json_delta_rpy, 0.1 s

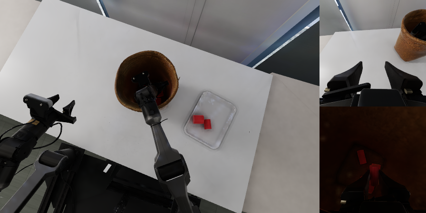R 455 39 86, 41 4 -91, 69 -66 28, 23. L 243 313 245, 79 9 -60, 4 -99 -10, 62. Camera 243 -74 843, 18 7 -98, 37 -93 0

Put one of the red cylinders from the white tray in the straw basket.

{"right": {"position": {"x": -0.3, "y": -0.7, "z": -3.7}, "rotation": {"roll": -0.2, "pitch": 0.2, "yaw": 0.2}, "grip": 0.11}}
